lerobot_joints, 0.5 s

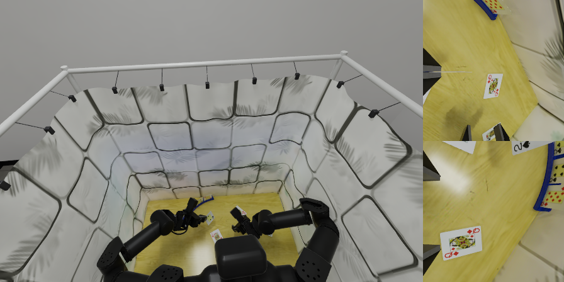R joints -80 -49 115 -127 -100 20 -58, 360 -95 108, 52 17 -84, 55 -82 18, 75. L joints -48 67 -67 -120 82 38 -2, 387 116 156, 27 -66 -70, -72 -62 31, 1. Camera -64 75 1297, 70 -4 -72, -9 -100 -3
{"right_j1.pos": -80.1, "right_j2.pos": -49.3, "right_j3.pos": 115.5, "right_j4.pos": -127.1, "right_j5.pos": -99.9, "right_j6.pos": 20.4, "right_j7.pos": -57.6, "right_grip.pos": 70, "left_j1.pos": -47.8, "left_j2.pos": 67.1, "left_j3.pos": -66.6, "left_j4.pos": -119.6, "left_j5.pos": 81.7, "left_j6.pos": 38.5, "left_j7.pos": -1.6, "left_grip.pos": 1}

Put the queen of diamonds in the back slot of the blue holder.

{"right_j1.pos": -85.2, "right_j2.pos": -44.2, "right_j3.pos": 114.4, "right_j4.pos": -114.3, "right_j5.pos": -110.0, "right_j6.pos": 31.5, "right_j7.pos": -47.3, "right_grip.pos": 70, "left_j1.pos": -45.4, "left_j2.pos": 73.5, "left_j3.pos": -66.2, "left_j4.pos": -123.8, "left_j5.pos": 81.9, "left_j6.pos": 36.1, "left_j7.pos": 10.4, "left_grip.pos": 0}
